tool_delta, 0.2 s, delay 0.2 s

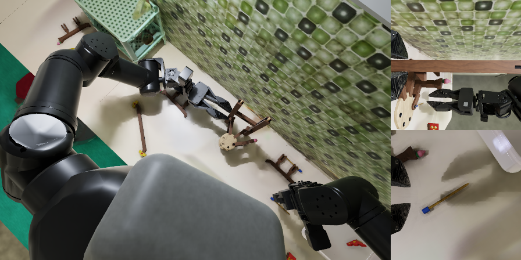R 319 790 -119, 11 99 -9, -96 8 -26, 22. L 124 733 167, 83 0 -56, -56 0 -83, 16. Camera 851, 0 99 15, 100 0 0

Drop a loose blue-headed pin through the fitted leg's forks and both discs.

R508526496502509441501 L498501499500499500484
